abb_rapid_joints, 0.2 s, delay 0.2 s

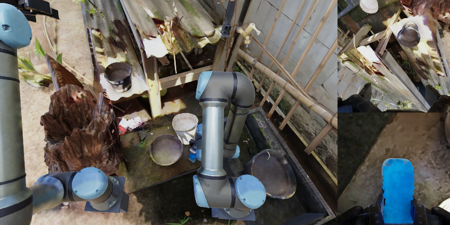R joints 90 -29 138 -199 -90 35, 341 -174 40, 0 0 -100, 57 82 0, 44. L joints 97 -116 82 -99 -112 3, 374 386 956, 67 -29 -68, 16 96 -24, 88. Camera -163 -15 1269, 55 4 -83, 5 -100 -1
T_ROB_R: MoveAbsJ [89.6,-29.1,138.2,-199.2,-90.4,35.3], vmax, fine, tool0;
T_ROB_R: g_MoveTo 43.6;
T_ROB_L: MoveAbsJ [96.8,-116.1,81.8,-99.0,-111.8,2.8], vmax, fine, tool0;
T_ROB_L: g_MoveTo 87.6;

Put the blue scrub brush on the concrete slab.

T_ROB_R: MoveAbsJ [89.6,-28.0,137.7,-199.8,-90.4,35.3], vmax, fine, tool0;
T_ROB_R: g_MoveTo 4.4;
